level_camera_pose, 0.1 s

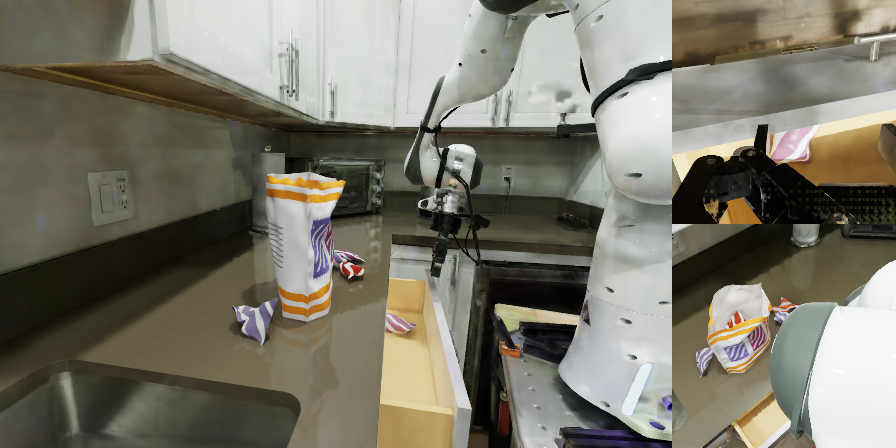R 274 313 837, -18 97 -19, -26 -23 -94, 79. Camera 309, 0 21 98, 100 -2 0
R568578459482597481474477406079

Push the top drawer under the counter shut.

R574578455479595478480474406080
